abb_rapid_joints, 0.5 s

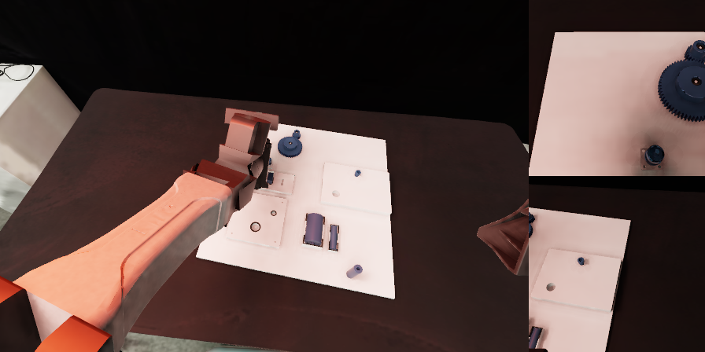R joints -1 71 71 -41 -1 1, 331 -252 221, 75 1 -66, -1 -100 -2, 27. L joints -21 128 95 -10 -8 -7, 538 60 31, 73 -14 -67, -19 -98 0, 6. Camera 225 38 528, 53 0 -85, 1 -100 1
T_ROB_R: MoveAbsJ [-0.5,70.6,70.9,-41.4,-0.9,0.8], vmax, fine, tool0;
T_ROB_R: g_MoveTo 26.6;
T_ROB_L: MoveAbsJ [-21.1,128.1,95.0,-9.6,-7.8,-7.1], vmax, fine, tool0;
T_ROB_L: g_MoveTo 6.3;

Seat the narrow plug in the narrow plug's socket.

T_ROB_R: g_MoveTo 26.5;
T_ROB_L: MoveAbsJ [-21.0,125.6,95.0,-8.9,-7.9,-6.9], vmax, fine, tool0;
T_ROB_L: g_MoveTo 23.4;
